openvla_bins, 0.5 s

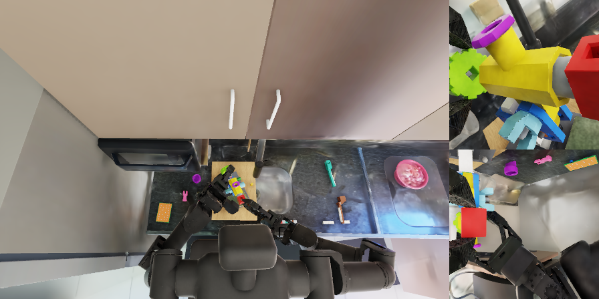R 88 240 1128, -81 -54 22, 4 -43 -90, 40. L 10 97 1194, 27 -46 85, -64 57 51, 66. Camera 1347, 1 -38 -92

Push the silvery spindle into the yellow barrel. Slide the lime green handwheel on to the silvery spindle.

125 123 131 127 127 128 0 128 128 128 128 128 128 67
